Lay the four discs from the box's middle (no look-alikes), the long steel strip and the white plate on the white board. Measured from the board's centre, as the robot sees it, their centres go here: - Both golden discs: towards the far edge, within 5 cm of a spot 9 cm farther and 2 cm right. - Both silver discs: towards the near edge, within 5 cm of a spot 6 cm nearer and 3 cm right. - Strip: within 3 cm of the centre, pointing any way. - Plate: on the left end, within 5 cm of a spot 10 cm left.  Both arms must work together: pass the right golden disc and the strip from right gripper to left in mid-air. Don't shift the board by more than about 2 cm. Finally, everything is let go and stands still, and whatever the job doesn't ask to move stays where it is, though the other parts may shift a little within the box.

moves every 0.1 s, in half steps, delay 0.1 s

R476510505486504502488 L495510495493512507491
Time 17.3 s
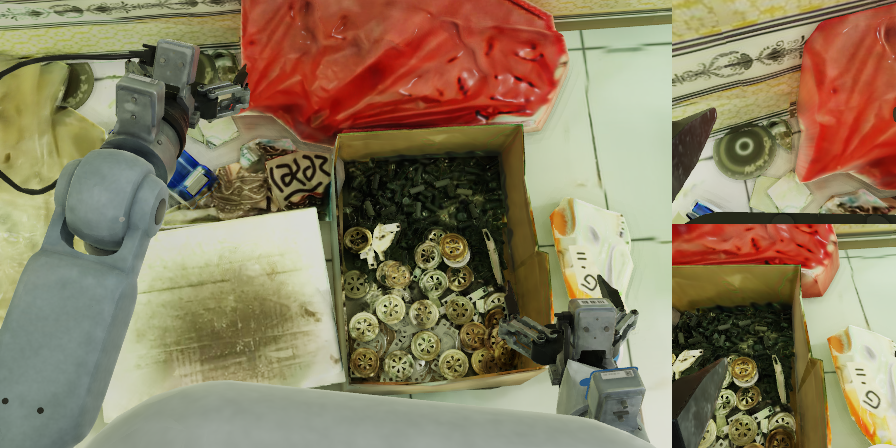C576 R563744297496560580600497507102e576668153 L463745368520559578597499476102e422699220

R453520510470506504488 L489520489486522514491
R432512523469506506484 L479520491484526518486
R435508529470508504490e495574571 L485520490484528516491e391450563
R435510527471508506487e643562641 L485522490484528516487e363422582
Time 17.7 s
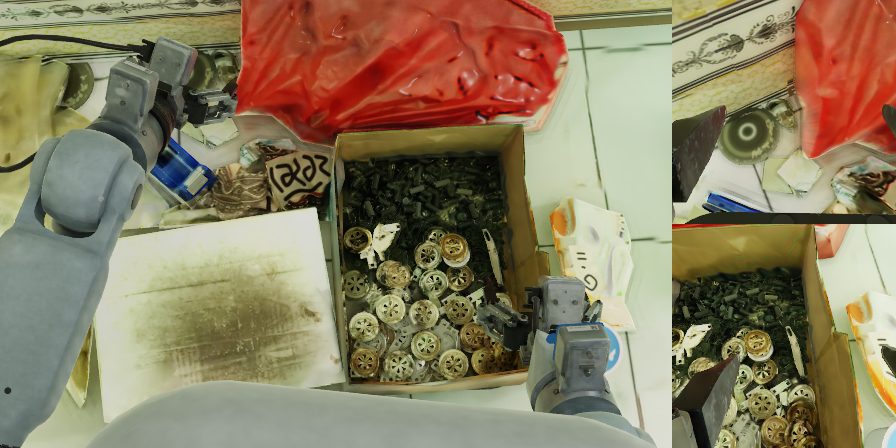C576 R555749298499576565600500502087e574676161 L461749365526568569592504461090e411694227

R433512527470504504491 L478524489484528520491
R436524516462502501488e664546721 L484526486482530520487
R431530513456502500491e598548723 L486526486482530518491e423410593
R436528516455502498487e537548705 L480524488484528518494
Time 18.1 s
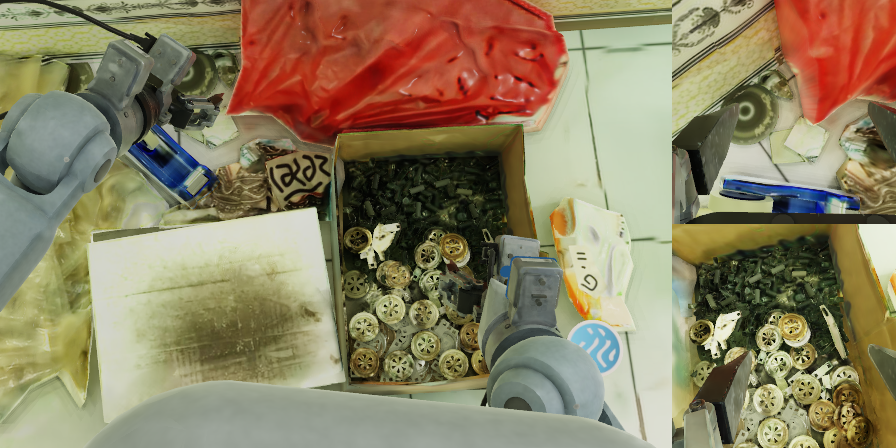C576 R541753301498589545600506494071e593688192 L458754362530580552580509441074e388676246

R437522524459504497491e489546679 L482524488484528518500
R438518532466504500481 L482524488482528518492e474428582
R439520528468506502485 L479524491482528518492
R452534520472506502490e518478657 L479528493484526518488
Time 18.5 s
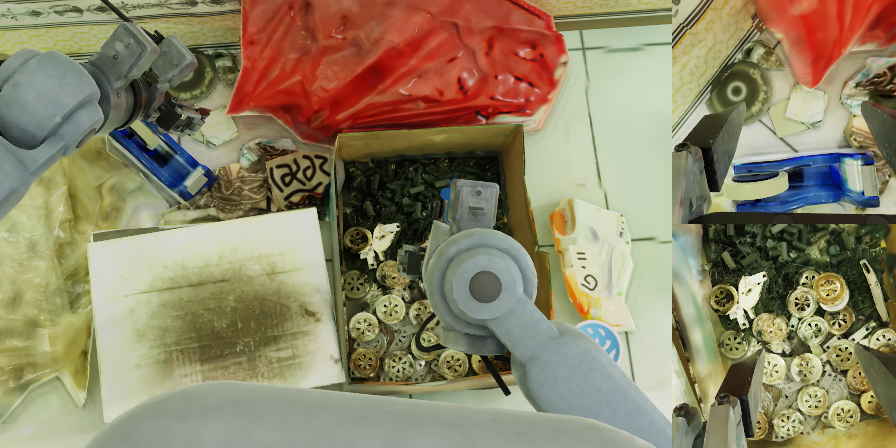C576 R527758303496599517599506488051e593694223 L456760358529589535565508424066e382663261

R473544524475504497500 L481534494486524516491
R485564512480504499500 L490544499490520513494
R491572507486504500500 L499552506491514509500
R498564498488502500500e501486542 L502546504493510507500
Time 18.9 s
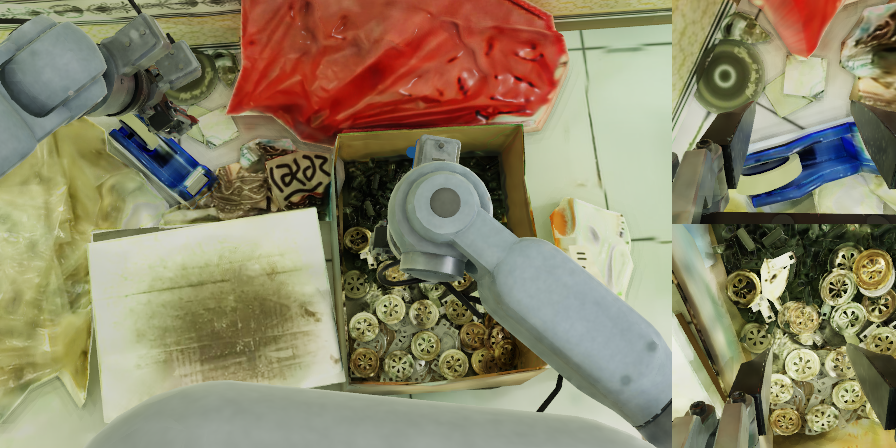C576 R522769307496600503599504484049e593692243 L454768357525594523552507415058e385659271

R498562498490502499500e508482547 L501550508495508507500
R508566503494500497500 L507560511497506504500e535510538
R507570495492502497500 L511562509494506503500e537510538
R501546494494500499500e500488530 L499542508497504504500
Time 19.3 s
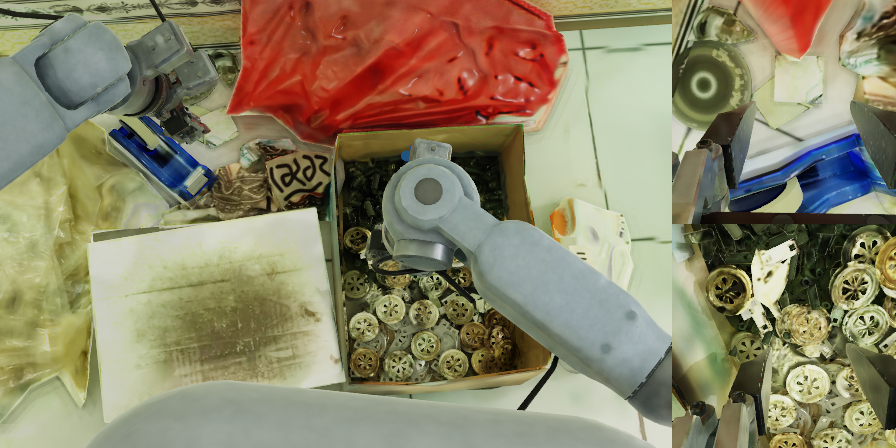C576 R522780307496600498598503483049e592690248 L456777358524595519548506412058e390662276

R502518498e515478536 L497532508
R509502505 L501534508498502502500
R504502501 L505534505
R502502500e514480526 L502528504498502502500
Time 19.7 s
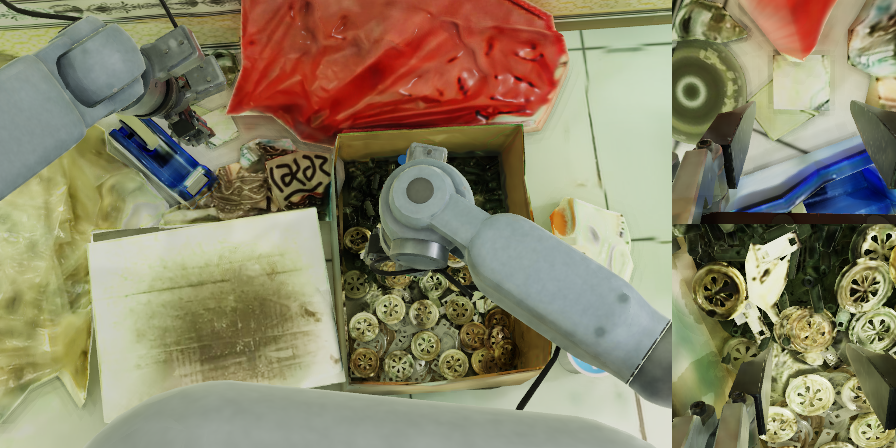C576 R522784306497600496599503483049e593688253 L457784359523596517546505412058e395664280

Re516476532 L501522504e514498518
R508500503 L502518504e512494519
L499516506500502502500
Re511480525 L501514504
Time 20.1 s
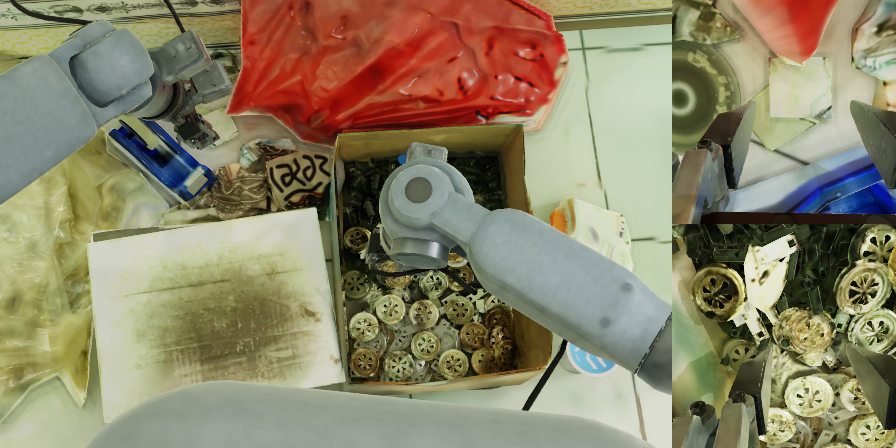C576 R522784306497600496599502483049e595686256 L457789360522596517546505411058e398664283

Re512476533 L501514504498502502500
R504500503 L502514502
L502508502
hold
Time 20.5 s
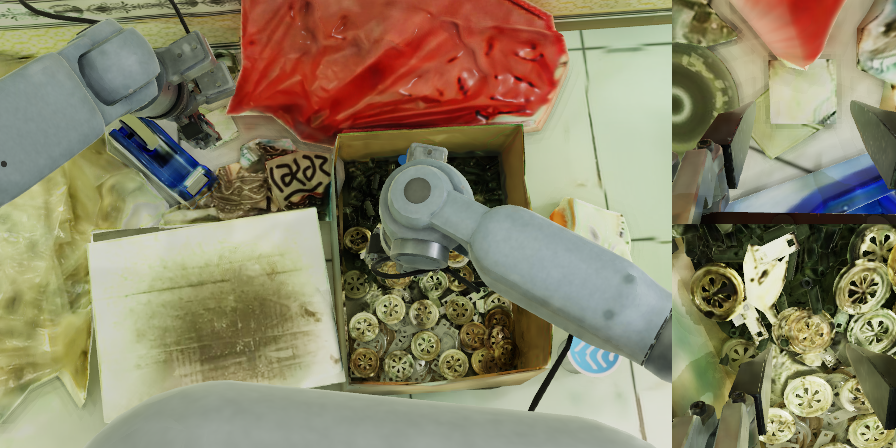C576 R522784306497600496599502484049e596684259 L458791360521596516545505411058e401665284

hold
hold
hold
hold
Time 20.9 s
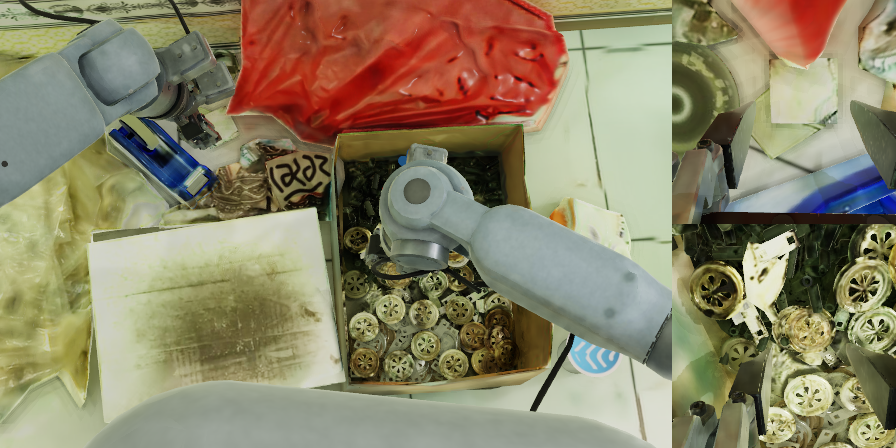C576 R522784306497600496599503483049e596683259 L458791360521596516545505411058e401665285

hold
hold
R502512502 L502512502
R504524501 L502522502
R506528501 L502526498
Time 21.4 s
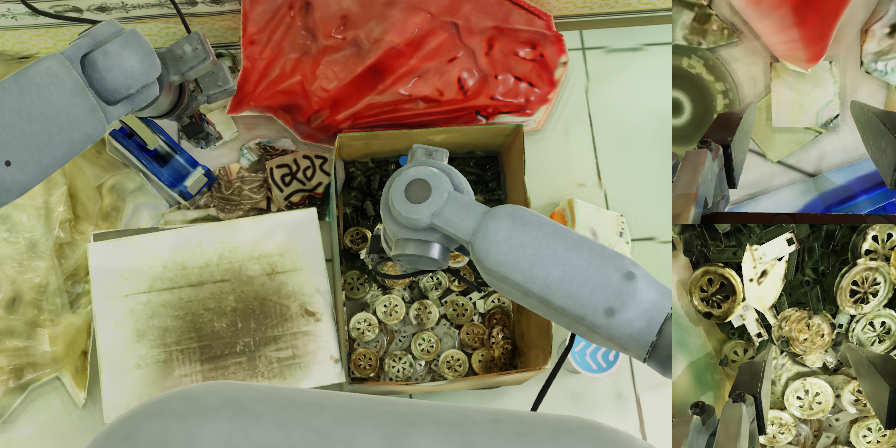C576 R522785307496600496598503483049e596683260 L458793361522596516544505411058e402666285

R501524496 L498522498
R499516496e498494512 L498516500
R498514496e498492516 L500514500
R500514502 L500514502
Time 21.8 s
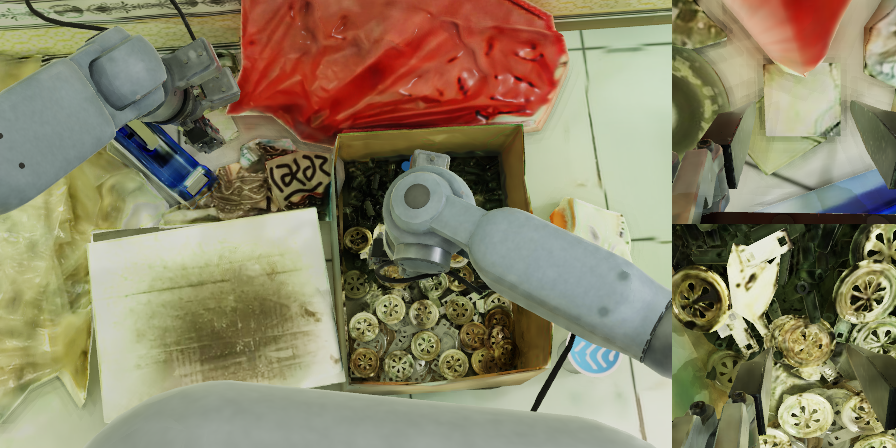C576 R523790306497600496598503483049e595683260 L459796361522596516544505411058e404668285

R500510502 L500510500
R496506501 L498506500
R496506501 L498506500
R496506499 L500506500e503494510
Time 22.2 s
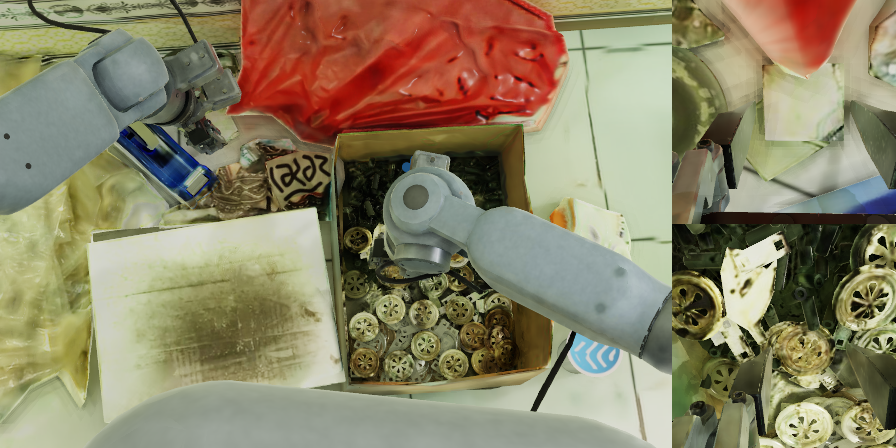C576 R523791307497600496598502483049e595682261 L459798361521596516545505411058e406668286

R498506498 L500506500e503492510
R496504497e497496510 L498504502
R496504497e497494510 L498504502
L498504500
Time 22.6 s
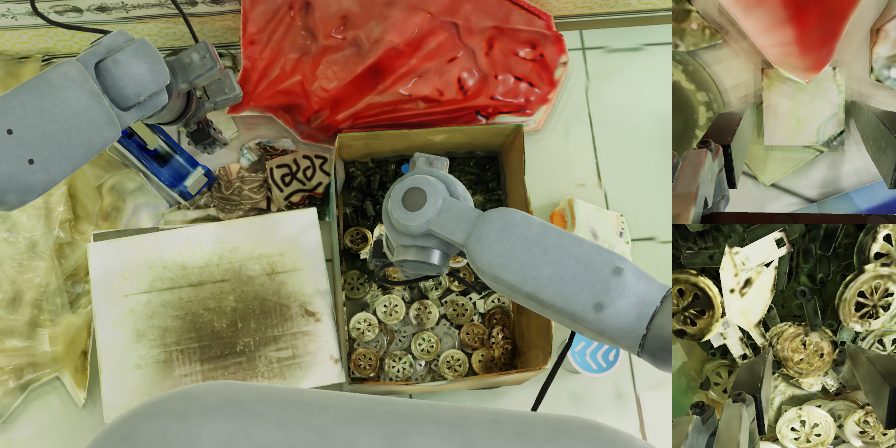C576 R523792306497600496599503483049e595682262 L459799361522596516545505411058e407668287

L498504498
L498504496
L498504496
L498504496
L498504496
L498504496
L498504496
R500500500500500500482 L498504496500500500481
R500500500500500500482 L498504496500500500481
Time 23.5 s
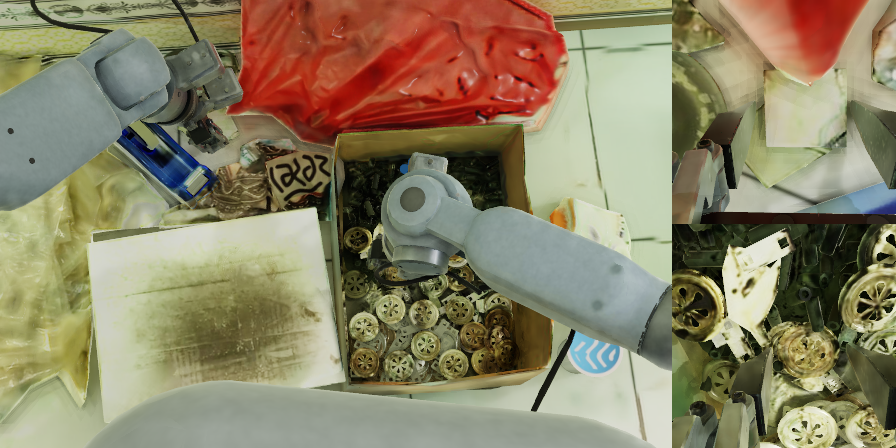C576 R523792307496600496599503483044e595682263 L460799362522596516545505411053e407668287

R502502500500502500487 L496506497500500502486
R504502499500502498494 L494504497500500502491
R504502499500500500494 L496502497500500502491
R504502499498500500494 L496502497500500500491
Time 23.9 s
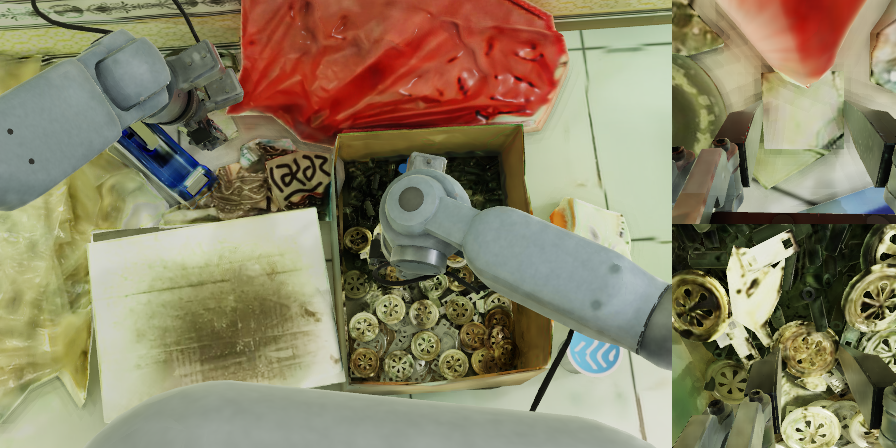C576 R522792307497600496598503483037e595682263 L460798362522596516544505410048e406668287

R502492498498500500504 L491494491
R502482500 L488486487
R488440504 L479450475
R473404510 L475418463
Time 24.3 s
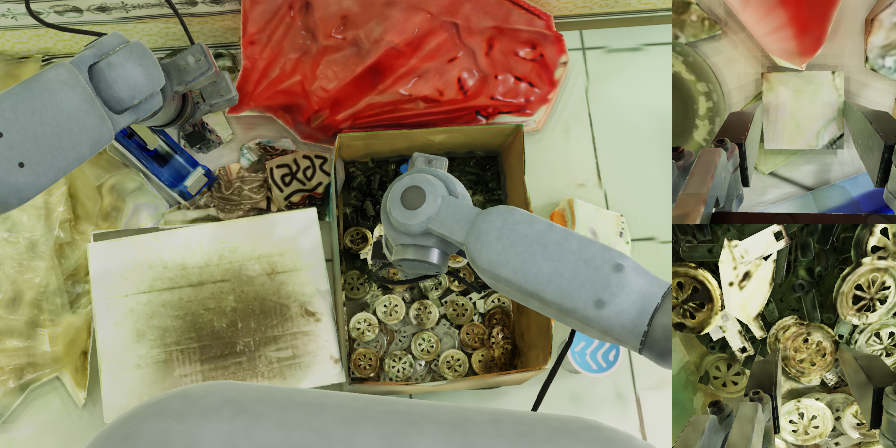C576 R524789305498600494598501483037e595681263 L457795358521596515544505410048e402665285

R472428514 L485438478
R485470510 L507472495
R500496502 L510496497
R498496502
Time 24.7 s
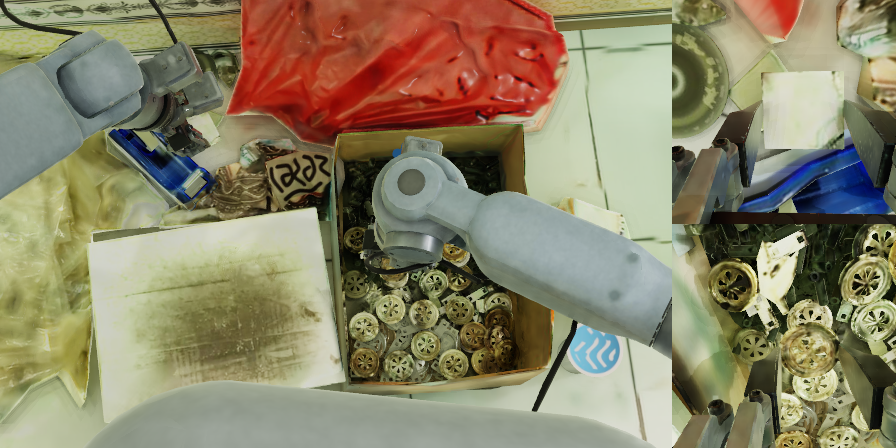C576 R520780306497600495599502483037e597679264 L455787355522596516544505410048e394661282

R498496502
R498496502
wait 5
R486456504502502502500 L494462489500484500490
R474410505502504504500 L491424477500468500490
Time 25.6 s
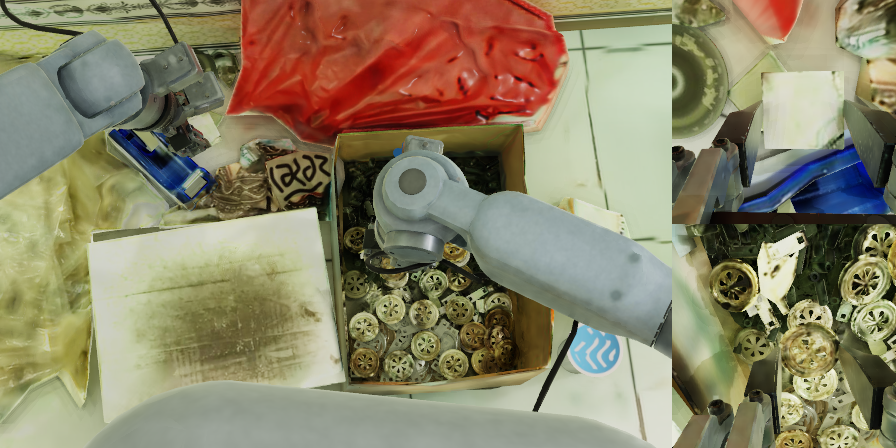C576 R520777306497600495598502482037e597679265 L454785354520596517549505413048e392658281

R453398512503502508500 L496404470502464498490
R445410513503502510500 L506406467501466494490
R433446513503502508500e479480543 L496426466500472500490
R423472514503502508500e466482551 L493448465500476500490e474440499
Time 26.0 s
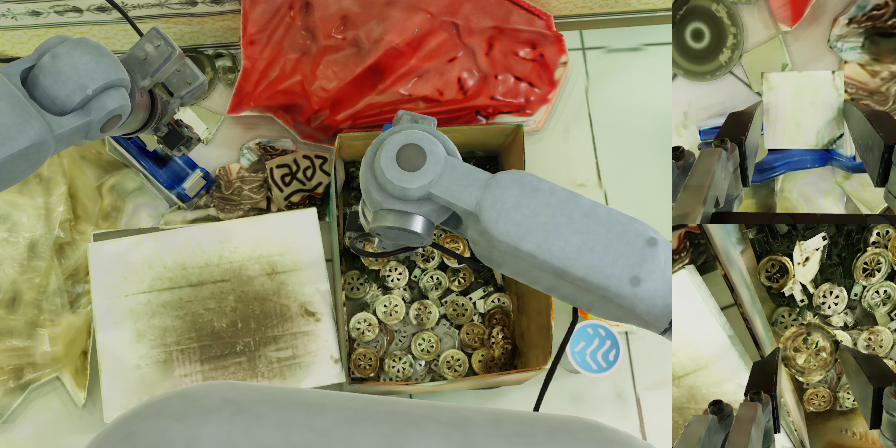C576 R512761308492600496598507479037e597677268 L452769350518596522569503428048e384649278

R437490510502500504500 L500464468500480500490
R440500508501502504500 L494476469500480500490
R433506509501502504500 L498486466500478498490
R425508510501504506500e450494537 L495492460500476498490e487482490
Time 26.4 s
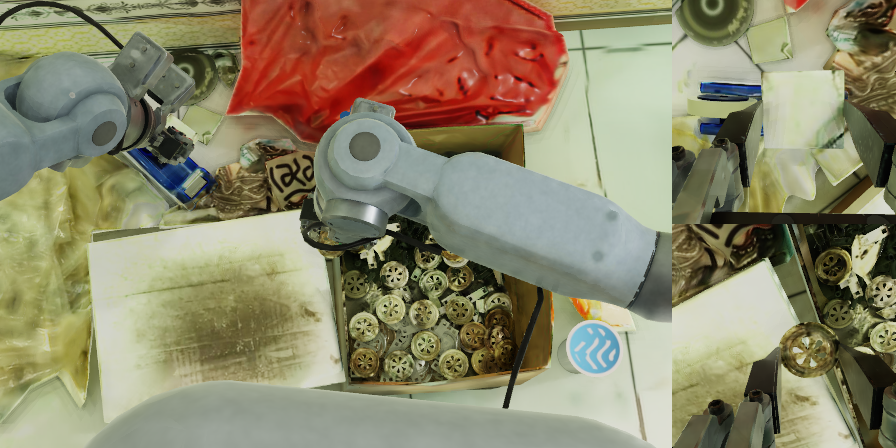C576 R498758310488599498597511478037e590675275 L451763344513596524581504441048e379642276

R452506504e470482536 L499494474500486498490e494474503
R459508509 L497496474502488500490
R443512511502502502500 L492500469502478500490
R426514508503502506500 L494504454498476498490
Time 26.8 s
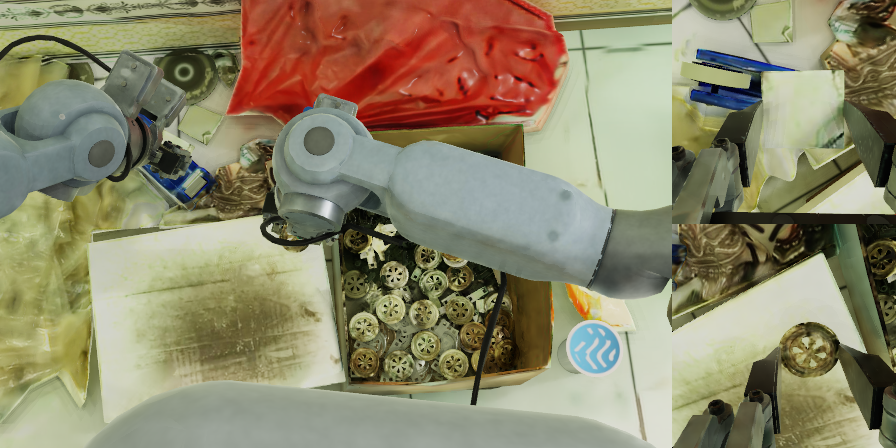C576 R484759313484599499596515475037e580675281 L449762337510596527589503455048e377639274

R448538505e453504514 L494502452500474498490
R460560501e453506510 L492502453502470498490e490492487
R478556503 L496504456500478498490e493492493
R492536499 L492502453498476498490
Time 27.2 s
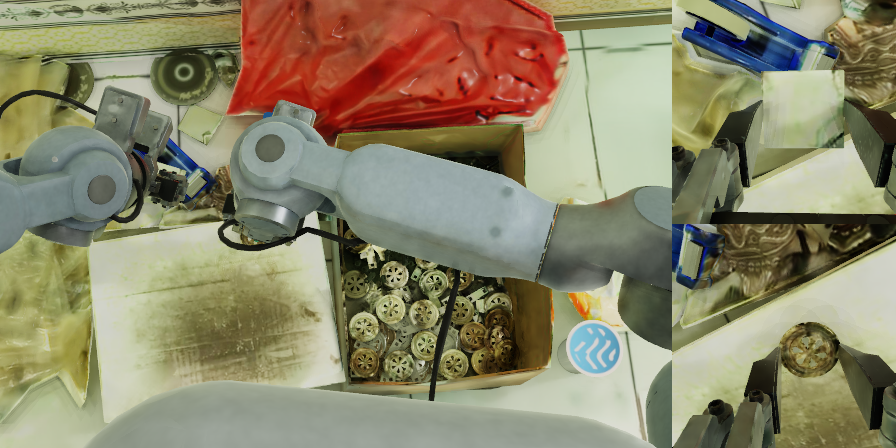C576 R475766314482598500595517475037e572676282 L447762330506596528596502472048e375639271

R500524498 L487500447500466498490
R499514496500500500514 L488504435500462498490
R498508496500500500513 L493504432499464496490
R498504496500498500509 L492504435499464496490
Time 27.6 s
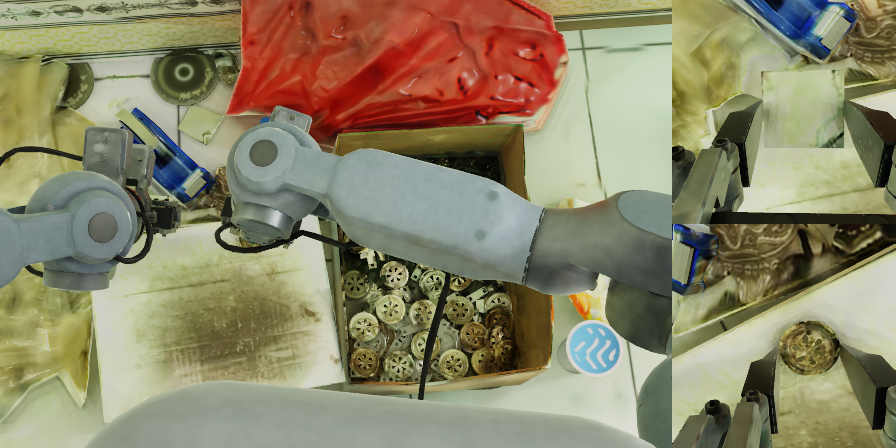C576 R475770314483599500595517474043e570677282 L444763319500596529600501496048e374640268

R499502496e499492508 L490502435498462498490
R499502496e499490510 L490502435498462498490
L490502437499464496490
L488510437500466498490e494516472
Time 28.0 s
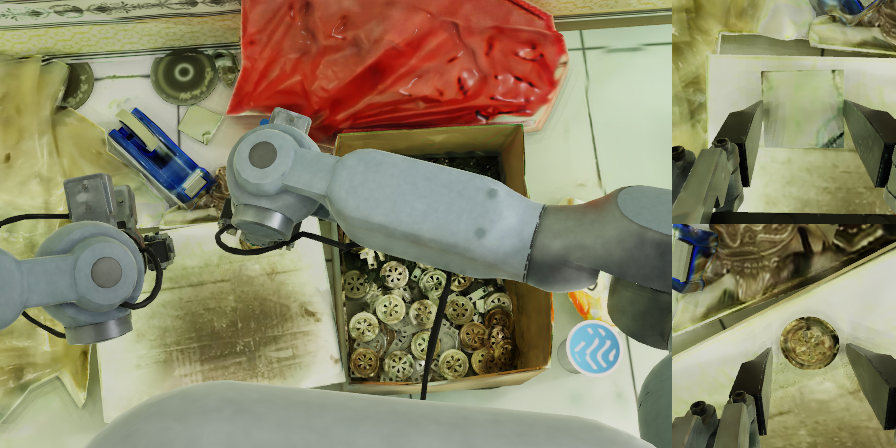C576 R475770314483599500595517475048e570676283 L441763307494596528597499524048e372641264

L488514439500470498490e497518476
L497510460500482498490
L497518474498494500490
L493526481
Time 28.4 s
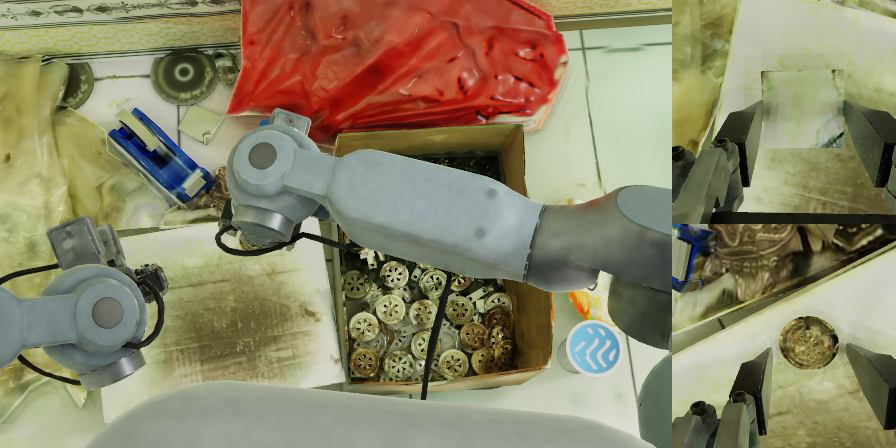C576 R475771313483599500595516475048e570676283 L439766297490596526591498541048e372644260

L495530478
L496524482
L496520486500498498490
Re499492508 L497516490
